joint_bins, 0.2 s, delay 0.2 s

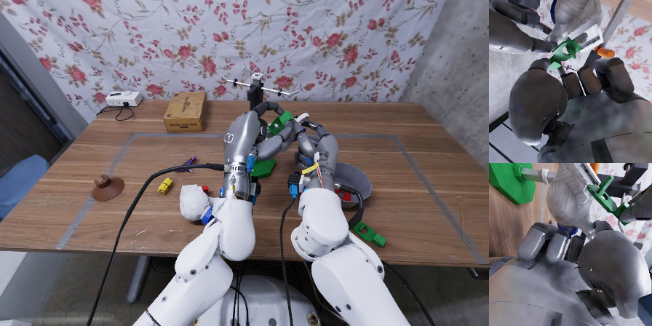R joints -73 -5 -23 -118 9 -7 -42, 553 -101 218, 83 55 14, -53 67 51, 20, tips -38 -146 234, -38 -176 234, -13 -138 139, 5 -143 129, 24 -148 124. L joints 65 10 33 -104 46 0 38, 516 -62 255, 60 -78 -17, 78 53 35, 19, tips -54 154 223, -54 182 224, -25 148 130, -6 152 122, 12 163 111. Camera 111 24 538, 69 1 -73, 0 -100 -1

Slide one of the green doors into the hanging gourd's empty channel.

128 128 128 128 128 128 128 0 128 128 128 128 128 128 128 128 128 128 128 128 128 128 128 129 128 128 126 132 133 125 0 128 128 128 128 128 128 128 128 128 128 128 128 128 128 128
